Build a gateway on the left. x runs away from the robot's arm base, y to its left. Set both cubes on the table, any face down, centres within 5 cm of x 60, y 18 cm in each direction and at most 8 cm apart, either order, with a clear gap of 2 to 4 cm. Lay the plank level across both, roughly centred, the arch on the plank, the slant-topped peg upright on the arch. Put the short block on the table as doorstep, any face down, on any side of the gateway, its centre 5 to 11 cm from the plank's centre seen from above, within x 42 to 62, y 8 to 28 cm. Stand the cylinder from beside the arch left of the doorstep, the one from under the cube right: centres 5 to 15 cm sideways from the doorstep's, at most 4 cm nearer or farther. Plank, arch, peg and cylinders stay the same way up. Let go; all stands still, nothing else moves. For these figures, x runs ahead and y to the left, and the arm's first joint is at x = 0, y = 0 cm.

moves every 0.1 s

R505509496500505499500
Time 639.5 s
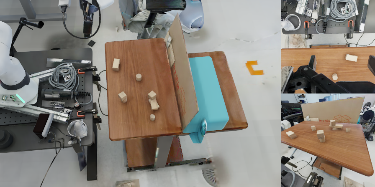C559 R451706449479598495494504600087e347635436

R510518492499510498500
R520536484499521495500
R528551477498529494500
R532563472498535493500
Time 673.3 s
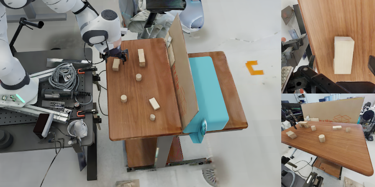C559 R471798476500600501599500489088e398647451

R503512502
R503507502
R503506502
R503506502500501500460
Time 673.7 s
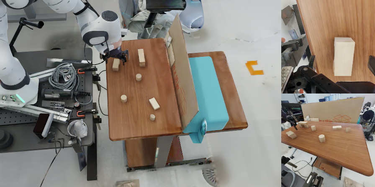C559 R471799476500600501599500489087e399647451

R503506502500501500460
R502506501500500500460
R501505501500500500460
R501503501500500500460
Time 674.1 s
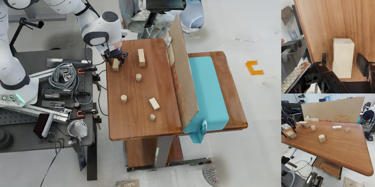C559 R471801476500600500599500488049e400648451

R500501501500500500460
R500499501500500500460
R500498501500500500465
R499499501500500500469
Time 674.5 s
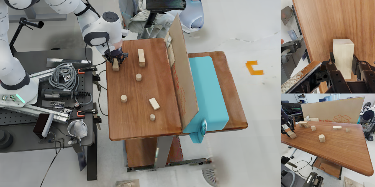C559 R472801477500600500599500488030e400648452

R499499500500500500469
R499499500500500500469
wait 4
R501488500
R503477501
R522462506500495500490
R537451511499492501490
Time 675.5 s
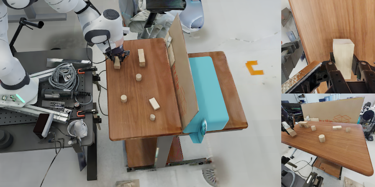C559 R475796479501600501599499488030e399648451

R556450516499487502490
R569454518498484502490
R571471517498483502490
R571489514498483502490
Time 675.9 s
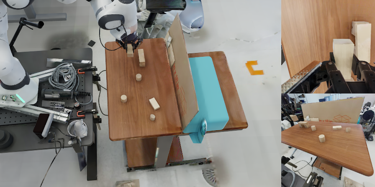C559 R493781486503600503600497500030e400649451

R555511508497486503490
R541525503497490503490
R525527499497493503490
R514523496497494503490
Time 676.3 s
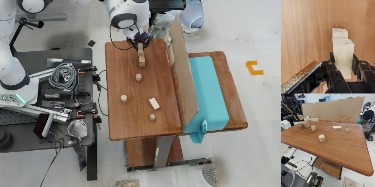C559 R504785489502600502600498507030e409656454

R507515494497495502490
R505509493498496502490
R503505493498496501490
R503504493498496501490
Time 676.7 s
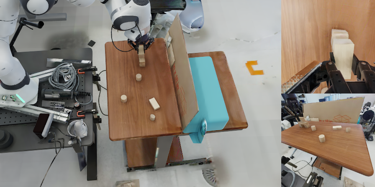C559 R505789489501600502600499508030e411658455

R502504493498496501490
R503503493498496501490
R503503492498496501490
R503502492498496501490
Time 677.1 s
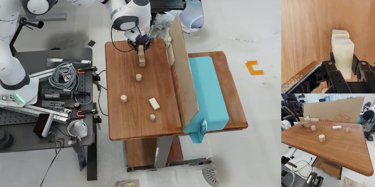C559 R505789489501600501600499508030e411658455

R503502493498496501490
R503502494499497501490
R501501496
R500500498
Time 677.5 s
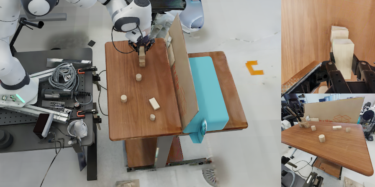C559 R506790487500600501599500511030e412659455

hold
hold
hold
hold
